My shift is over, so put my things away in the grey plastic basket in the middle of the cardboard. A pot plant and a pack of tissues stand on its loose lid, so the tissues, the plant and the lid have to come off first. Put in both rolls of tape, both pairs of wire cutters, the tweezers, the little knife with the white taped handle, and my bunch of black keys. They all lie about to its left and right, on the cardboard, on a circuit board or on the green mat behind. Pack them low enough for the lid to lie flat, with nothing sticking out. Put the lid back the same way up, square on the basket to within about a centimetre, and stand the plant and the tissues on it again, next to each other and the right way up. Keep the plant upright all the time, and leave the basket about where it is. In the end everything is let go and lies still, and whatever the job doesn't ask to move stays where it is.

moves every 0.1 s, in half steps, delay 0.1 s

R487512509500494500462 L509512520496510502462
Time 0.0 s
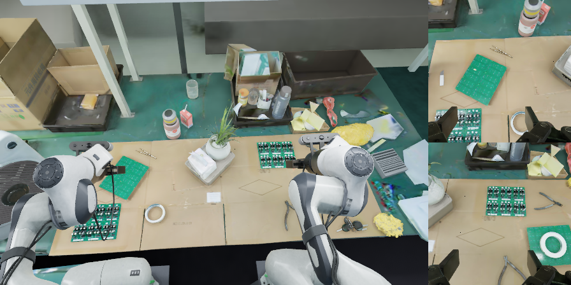C556 R586700365500588548600497505088e573656215 L407702360498588548600500503087e428654210

R475524519498488500462 L516524541494518504462
R456542534496476500464 L530544578488534507463
R439558549496468500480 L540560608484546509481
R423572562494460500500 L549572635479556511500
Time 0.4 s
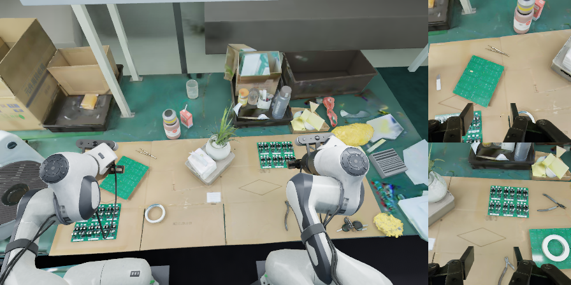C556 R583704367499588548599496511053e575654217 L410706364500589546600503493051e426649215

R410584571492454502500 L552580653475560511500
R404588575490450501500 L551582665473564513500
R404590579488450503500 L551584669473564515500
R406590579488450501500 L551584673475564515500
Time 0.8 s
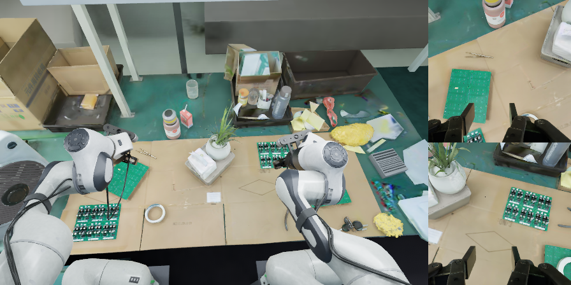C556 R571716376489589544594495533050e583644228 L418718382507594534593506463049e418634241

R408588583490450501500 L553582671477564513500
R407584585490452499500 L553582669477564513500
R407584585490452499500 L553580667477564513500
R402584579492456500500 L564580650478572509500
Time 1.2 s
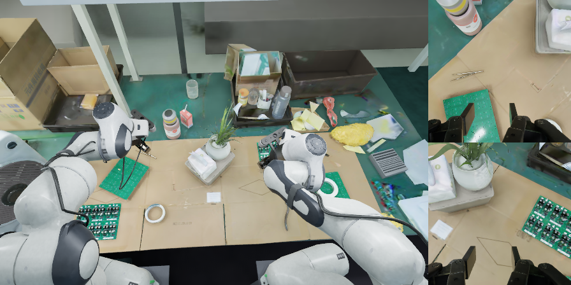C556 R557730385479591536583497556050e589633250 L426731404509597520574507434049e420628276

R398584573494460500500 L573580636480580503500
R393584558498468502500 L583576604482586493500
R388582544500472502500 L590568577485590485500
R382578526502482504500 L594558545489590479500
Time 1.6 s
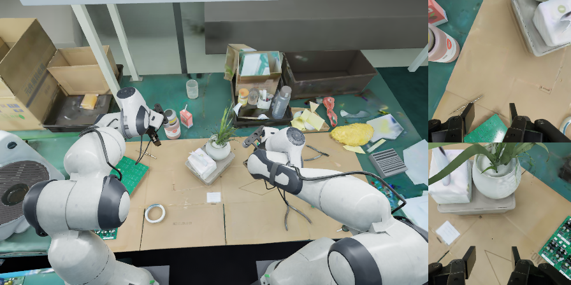C556 R541743393471591529570500571050e585628274 L437745421513599506541500409049e427634304

R381572512504488504500 L593548525491590474500
R380566496508496506500 L594540505494588468500
R381562486510500509500 L593534493494588464500
R383560482510502509500 L593532485494586462500
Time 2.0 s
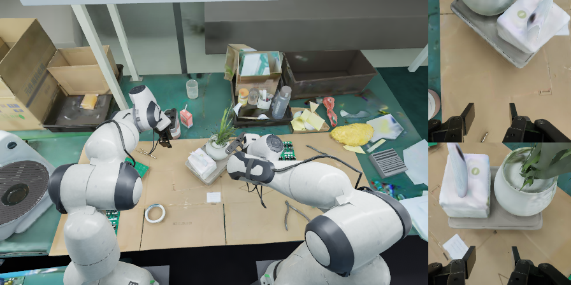C556 R523754393466590529566501575050e576628287 L452755424524597492495493400049e430642317

R387560478510504507500 L595534483494586462500
R410564491508502502500 L595538483494584462500
R434568503 L595544483494584462500
R461564516 L573554492496560470500
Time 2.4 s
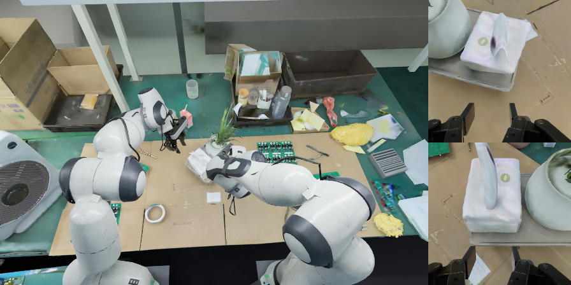C556 R507763387462587532567501574050e564630293 L465762419533591475450495413049e430649326

R481556525 L550562499497536478500
R489542525 L528552503497518486500
R491532522 L514536505499508490500
R489524515 L510520509500504492500
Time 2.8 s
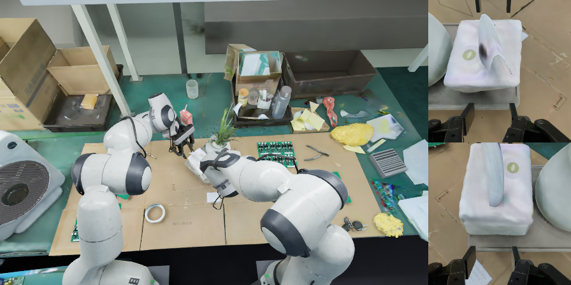C556 R505772388464587533567500574050e554633299 L472772416534588466433497426049e431657333

R489520513 L510514509502502492500
R489514511 L511506511502500494500
R491508510 L511500511502500494500
R491504510 L509496511502500494500
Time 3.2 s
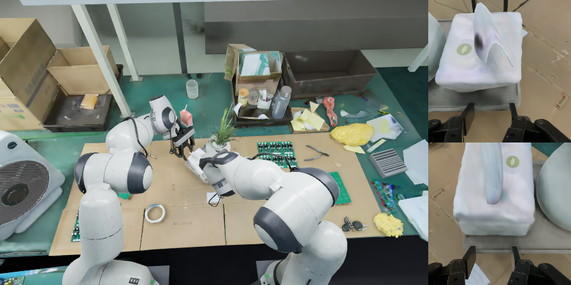C556 R504775389465587533567499574050e551635301 L472776416534587465432497427049e431659335

R492500508 L509494511502500494500
R492498508 L507494510502498494500
R492500508 L507494510502498494500
R492500508 L507494510502500494500
R492500508 L509494511502500494500
R492500508 L509494511502500494500
R492500508 L509494511502500494500
R494500506 L507494510502500494500
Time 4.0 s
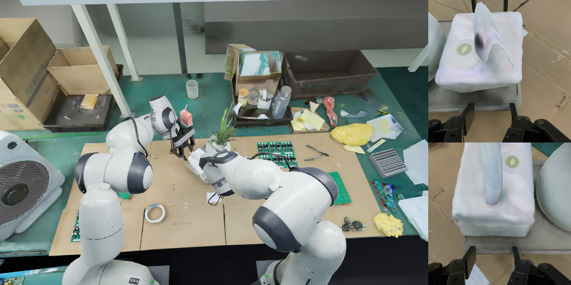C556 R504775389464587534567499574050e550635301 L472776416535587465432497427049e431659335

R496500506 L507494510502500494500
L508496508
L508498508
L508498506
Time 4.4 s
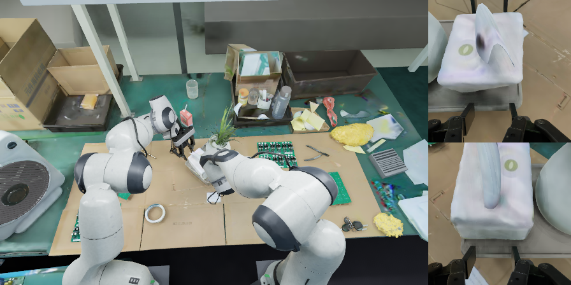C556 R503775390463587534567500574050e550635302 L473775417535587465432498427049e431659335

L506498508
L506498508
L506498508
L506498508
L506498506
L506498506
L504498504
L504498502
hold
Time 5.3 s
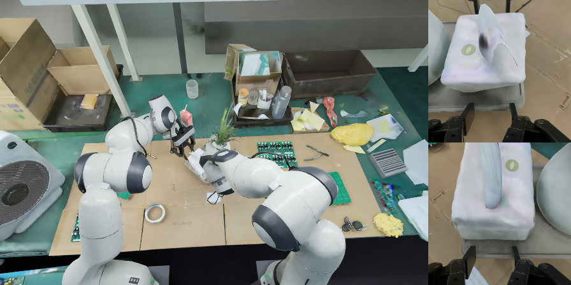C556 R503775390463587534567500574050e550635302 L473775417536587466432500427049e430659335

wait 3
R492500506 L510498493
R483500513500502502500 L519500485
R477500521 L525500477
R473502525 L528500469
R473504525 L526500463
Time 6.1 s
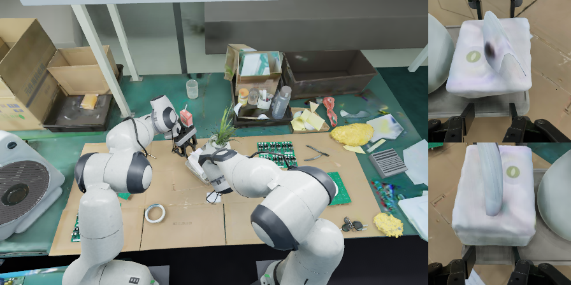C556 R501774392462586534567500574050e549636302 L476775417537586466432501427049e431659335

R473504525 L524498457
R473478521 L516468455
R471450519 L513442451
R440436501500492500500 L480428427496490504500
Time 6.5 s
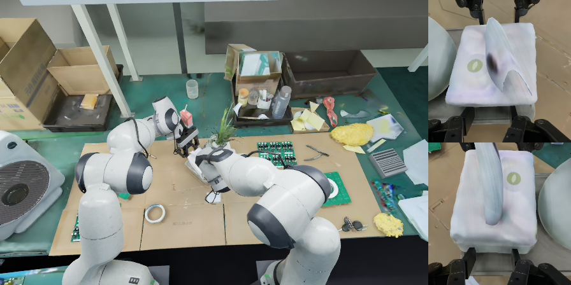C556 R499774394463587533568500574050e548636303 L478775417538587468432503427049e431657334

R411424483502484500500 L451426397494482502500
R384430462504476504500 L419444372490476501500
R365438445504472506500 L399464355490472499500
R359450439504468506500 L396480346490472499500
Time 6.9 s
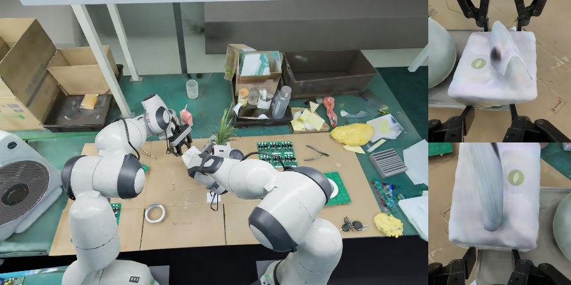C556 R490771392463588529562500578050e548636301 L468767413540588473439503421049e428649326

R359456441504468506500 L396490350492472500500
R359460445504468506500 L399494357494472498500
R356462450504468504500 L401492361496474498500
R368488459504472504500 L416512373496476498500
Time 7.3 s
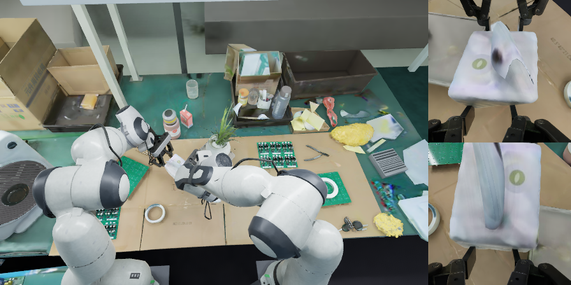C556 R472768381458588523549501587050e545636299 L448766399543587478453501412049e422640314

R378514466504476502500 L432530384496478498500
R409552483504482502500 L469562408496486498500
R434580499504490502500 L500584430496494498500
R455594514506494502500 L523598449
